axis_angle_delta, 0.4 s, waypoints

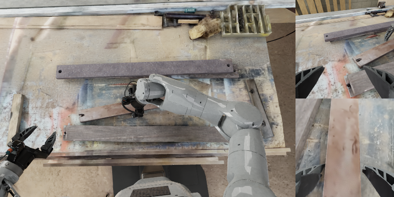R 359 67 19, -4 41 -91, 99 10 0, 79. L 258 414 162, 75 -29 -59, -37 -93 -2, 79. Camera 169 -16 911, 24 1 -97, -9 -100 -3

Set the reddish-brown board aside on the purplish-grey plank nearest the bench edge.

right position: -0.1 0.1 -0.2; rotation: -0.85 0.20 0.48 0.1
